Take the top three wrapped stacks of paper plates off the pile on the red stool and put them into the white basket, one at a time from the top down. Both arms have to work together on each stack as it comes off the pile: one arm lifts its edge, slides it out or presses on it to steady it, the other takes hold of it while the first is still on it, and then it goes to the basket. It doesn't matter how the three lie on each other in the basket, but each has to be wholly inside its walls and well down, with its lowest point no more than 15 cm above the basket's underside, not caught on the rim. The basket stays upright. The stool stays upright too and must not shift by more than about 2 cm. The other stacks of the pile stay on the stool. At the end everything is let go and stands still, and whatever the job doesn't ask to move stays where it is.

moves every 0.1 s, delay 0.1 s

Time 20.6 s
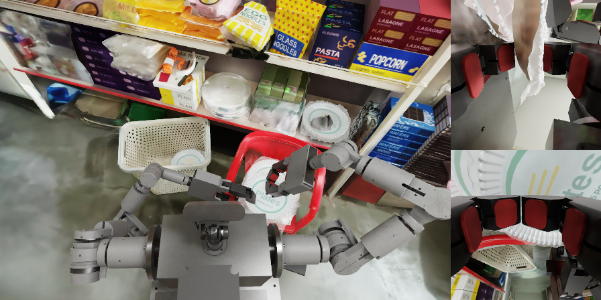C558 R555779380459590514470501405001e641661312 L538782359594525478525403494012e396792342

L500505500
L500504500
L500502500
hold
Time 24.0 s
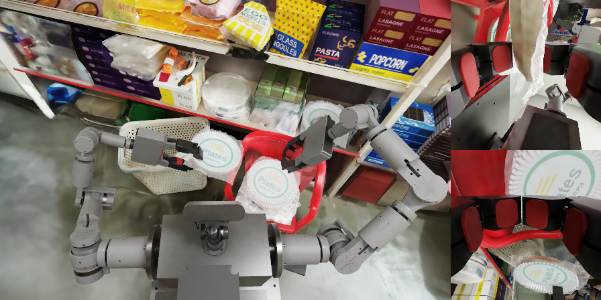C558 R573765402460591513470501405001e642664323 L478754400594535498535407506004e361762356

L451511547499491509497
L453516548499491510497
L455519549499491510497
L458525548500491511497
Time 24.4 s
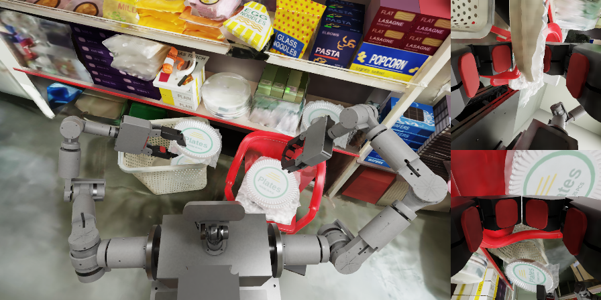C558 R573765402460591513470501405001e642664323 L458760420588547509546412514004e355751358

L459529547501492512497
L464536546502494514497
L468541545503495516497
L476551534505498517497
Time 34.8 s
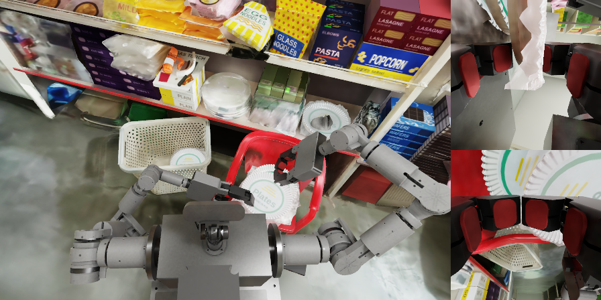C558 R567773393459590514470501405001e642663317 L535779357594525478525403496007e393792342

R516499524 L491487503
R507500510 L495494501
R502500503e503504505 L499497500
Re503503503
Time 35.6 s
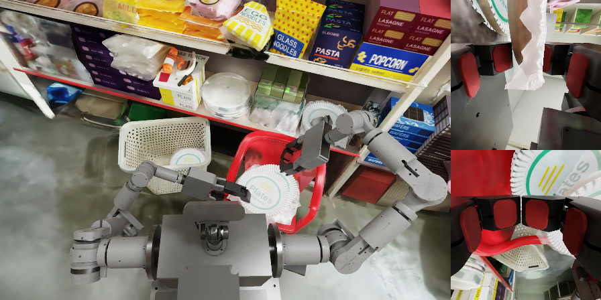C558 R572772402459590514470501405001e642665324 L532775358594525478525403496007e389789345

L489493509
L479486517
L471481523500499501497
L461475532500497501497
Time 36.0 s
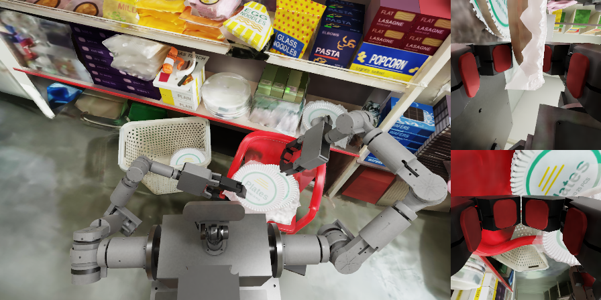C558 R572772402459590514470501405001e642665324 L525770363594526478525403496006e385785348

L454474536500496502497
L450474538500495502497
L449476538500495502497
L448480539500494503497
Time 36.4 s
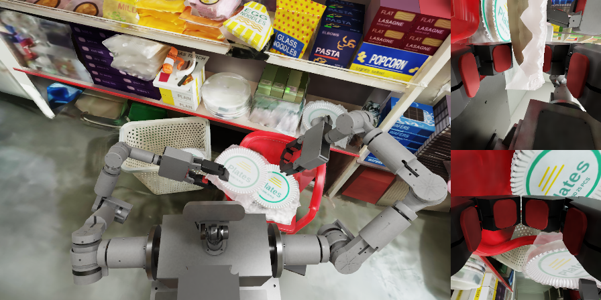C558 R572772402459590514470501405001e642665324 L506760378595528484528404498006e374776354

L447483540500493504497
L447490543499492506497
L448496544499491506497
L450503545499491507497
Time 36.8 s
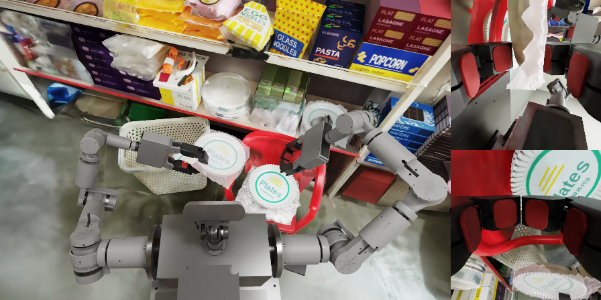C558 R572772402459590514470501405001e642665324 L484755395594534494534406502006e363764357

L450507547499491508497
L452512547499491509497
L454517547499490510497
L456522547499491511497
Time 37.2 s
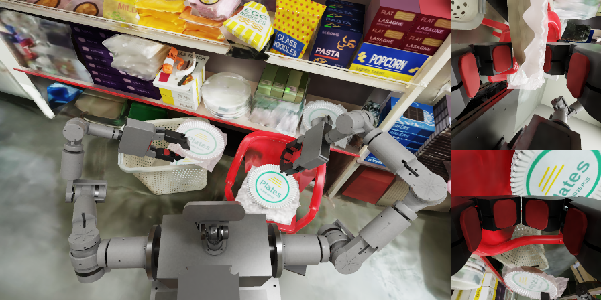C558 R572772402459590514470501405001e642665324 L463759414589545506544411510006e355753358

L457525547500491511497
L460531546501492512497
L463537545502493514497
L469544540504495516497
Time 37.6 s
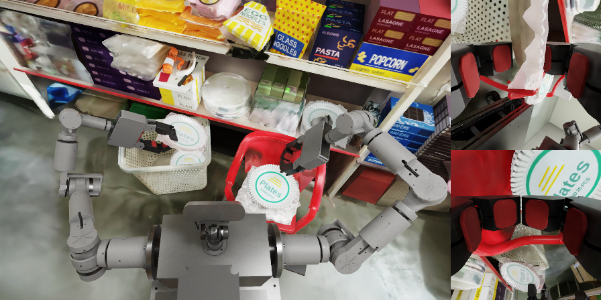C558 R572772402459590514470501405001e642665324 L445771434579560516557420517006e354744360

L475550535505498517497
L482559521506501517497
L488565509506502518497
L497569502504503515497e512528500
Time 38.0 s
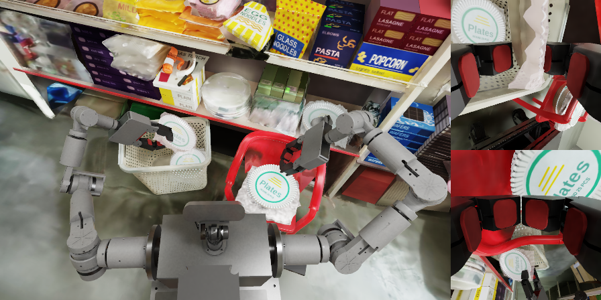C558 R572772402459590514470501405001e642665324 L435793445561576523575435513006e357743362

L504567501502504512497e517529501
L517565502498503509497
L529562504496502507497
L528561504496502506497
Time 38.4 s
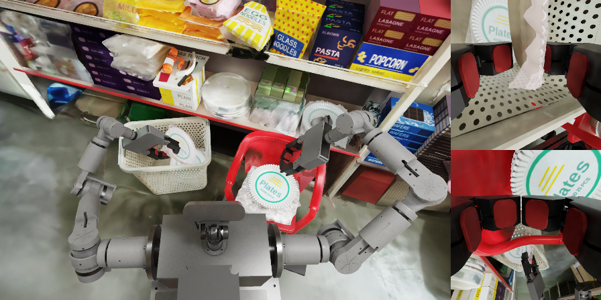C558 R572772402459590514470501405001e642665324 L439821446549585520585449509006e364753363

L522563503497501505497
L511558502499500504497
L502554500
L500541499
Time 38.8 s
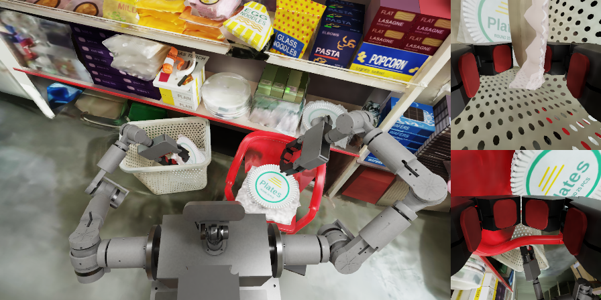C558 R572772402459590514470501405001e642665324 L446846447543589517589455509006e375758365

L498530500
L495525499
L492522500
L488522498
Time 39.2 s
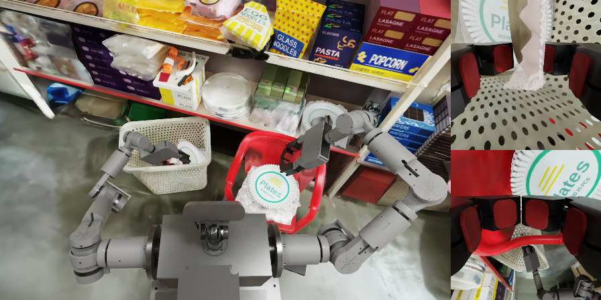C558 R572772402459590514470501405001e642665324 L445857448544588517589454509003e375763363

L487521498
L485520498
L483518498
L484515498
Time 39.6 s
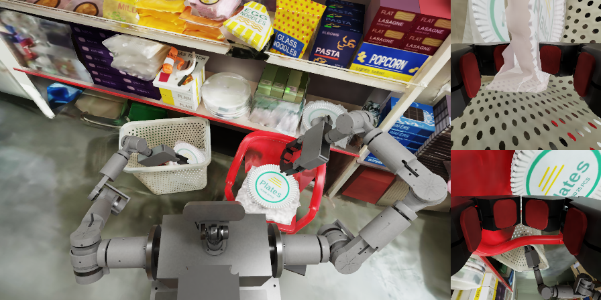C558 R572772402459590514470501405001e642665324 L440865447544588517589454508003e374766361

L486513498
L492508499
L498503499
hold
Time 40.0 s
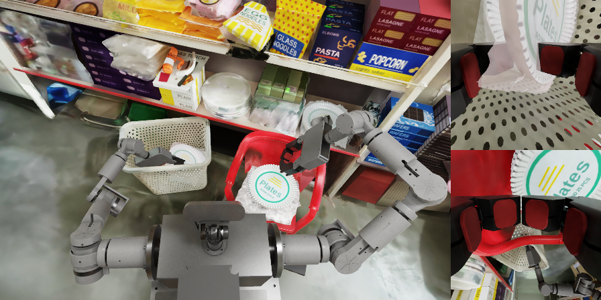C558 R572772402459590514470501405001e642665324 L436870447544588517589454508003e373767360

hold
L499500500499500501540
L499500500499500501540
L498500500500500500540
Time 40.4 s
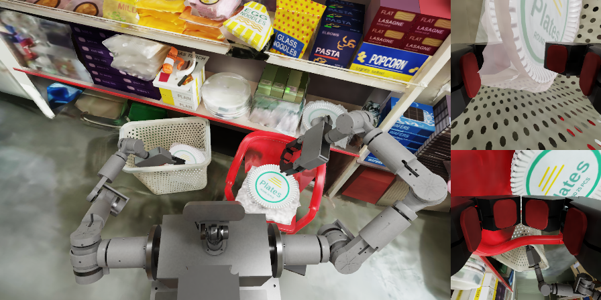C558 R572772402459590514470501405001e642665324 L434871446543589516589455510039e373766361

L499500500500500500540
L499500500500500500540
L499500499500500500521
L499500500500500500513
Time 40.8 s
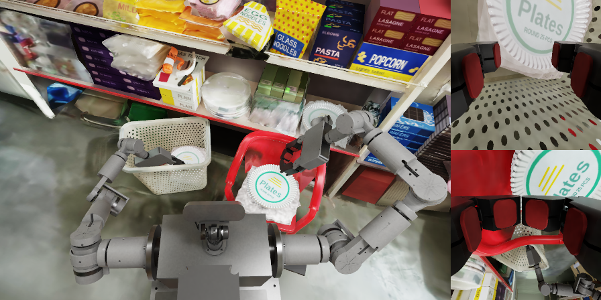C558 R572772402459590514470501405001e642665324 L434870446543589516589455509098e373766361

L500500500500500500506
hold
hold
hold
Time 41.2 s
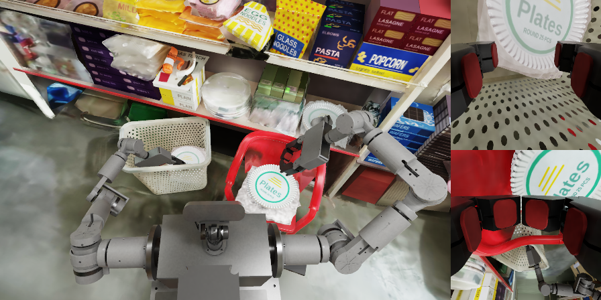C558 R572772402459590514470501405001e642665324 L434870446543589516589455509106e373766361

hold
R501496499500499500540 L500494500
R503491497500499500540 L500487500
R507483494500500500540 L499474500500500499500
R510477492500500500540 L498462500500500498500
R510474492500500500540 L498448500501500497500
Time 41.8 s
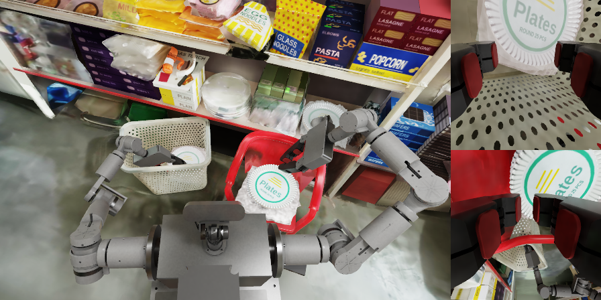C558 R575768400460591513471500404057e643665322 L434863445544588516589455509106e370765361

R510474491500500500535 L498438499
R508480493500500500523 L498433498501500497500
R505487496500500500510 L498431498501500497500
R502494498 L498432498500500497500
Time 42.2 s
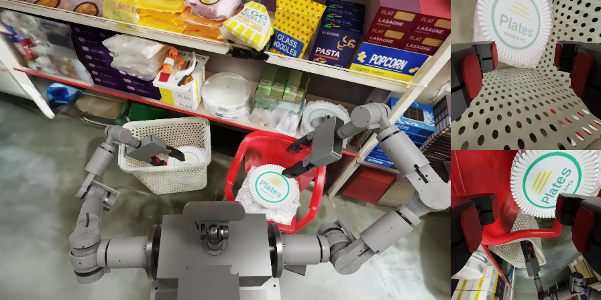C558 R579759398460591513470501404106e644664318 L434837445547586517587451509106e365757362

L499431499501500497500
L498432498501499497500
Re504503503 L498433498501499497500
Re504504503 L499443498
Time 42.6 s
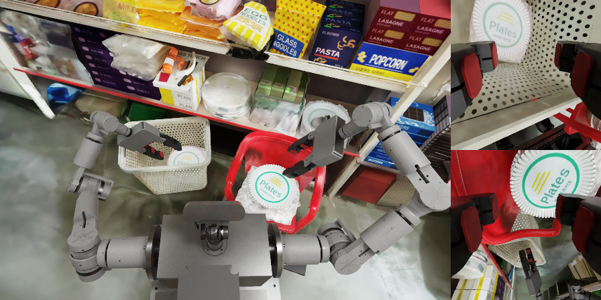C558 R579757397460591513471501404106e644664318 L433809444551584519584447509106e362746364

L500453499501500498500
L499469499
L500480499e507493504
L500491500e507499503
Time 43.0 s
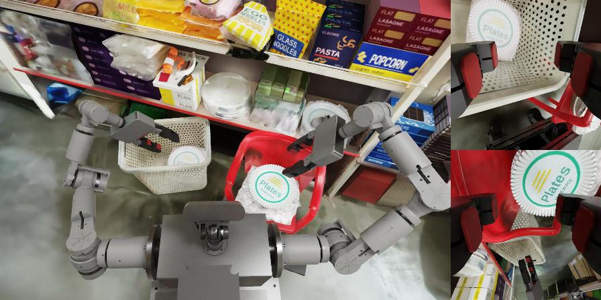C558 R579757397459590513471501404106e645665318 L433792444553583520583445509106e361737366

L501498500
hold
hold
hold
